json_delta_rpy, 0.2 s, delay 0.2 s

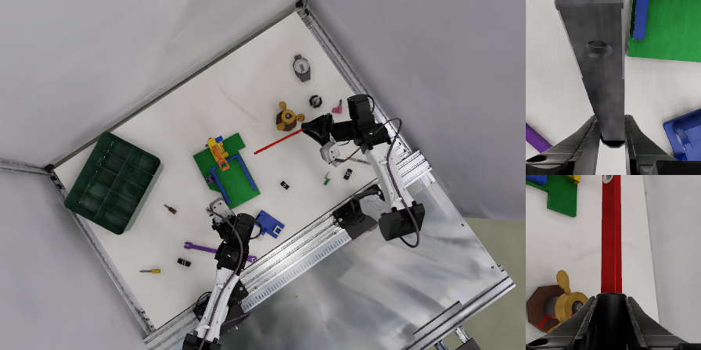R 323 -259 247, 46 81 -36, 70 -8 71, 20. L 220 109 131, 59 -2 -81, -2 -100 1, 16. Camera 205 -15 1425, 6 -4 -100, -56 -83 0

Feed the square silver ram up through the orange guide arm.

{"right": {"grip": 0.00}, "left": {"position": {"x": 0.8, "y": -11.9, "z": 11.5}, "rotation": {"roll": -0.4, "pitch": -6.0, "yaw": -1.8}, "grip": 0.00}}
